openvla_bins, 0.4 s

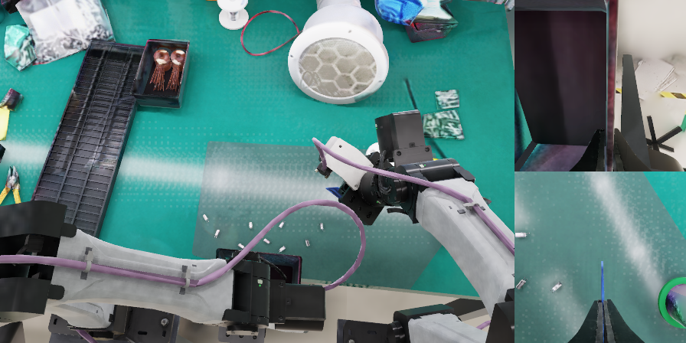R 153 33 805, -32 8 94, 59 -76 27, 0. L -21 218 749, -2 29 96, -9 95 -29, 4. Camera 840, 0 -41 -91

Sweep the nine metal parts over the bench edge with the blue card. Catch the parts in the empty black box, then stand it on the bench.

120 136 136 105 128 148 0 134 157 140 128 128 130 0
